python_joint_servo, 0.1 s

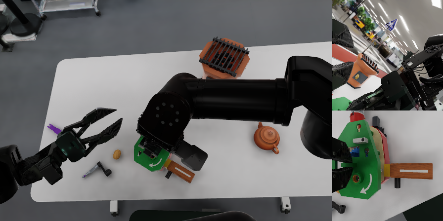R joints -90 -8 100 -87 55 -57 40, 376 112 112, 14 22 -97, -87 50 -1, 8. L joints -59 81 -99 -97 10 -49 18, 426 198 239, 59 -81 1, -58 -43 -69, 28. Camera 155 -3 854, 42 9 -90, 3 -100 -9
right.servo_j([-1.579, -0.136, 1.738, -1.527, 0.966, -0.996, 0.696])
right.gripper.move(0.008)
left.servo_j([-1.028, 1.407, -1.728, -1.694, 0.177, -0.862, 0.315])
left.gripper.move(0.028)

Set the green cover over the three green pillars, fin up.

right.servo_j([-1.574, -0.144, 1.732, -1.524, 0.982, -0.991, 0.676])
right.gripper.move(0.000)
left.gripper.move(0.029)
